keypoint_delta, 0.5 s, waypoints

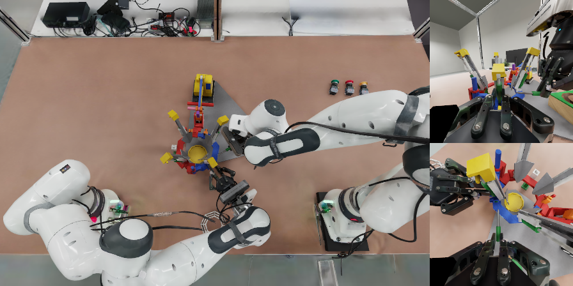R 73 946 329, -32 95 -5, -52 -13 84, 11. L -14 936 234, -57 2 82, 82 3 57, 14. Camera 1058, 0 94 34, 100 0 0

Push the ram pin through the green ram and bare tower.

R482522487495500516505501497 L500500500488499493511500508
